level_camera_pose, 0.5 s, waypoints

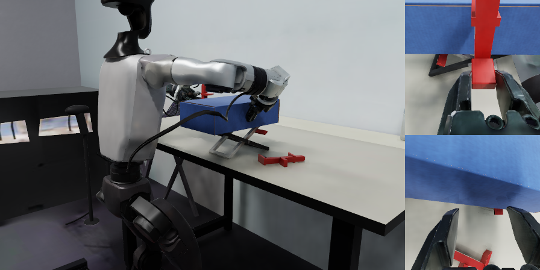R 152 176 1013, -20 66 73, 66 -46 60, 49. L -10 181 1213, 60 33 -73, -77 -1 -64, 22. Camera 317, 0 23 97, 100 0 0
R538544503480566573566454560049 L498545553560533427423499436022

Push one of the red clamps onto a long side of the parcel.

R536544505479565573566455560050 L502546547561530427423500436000
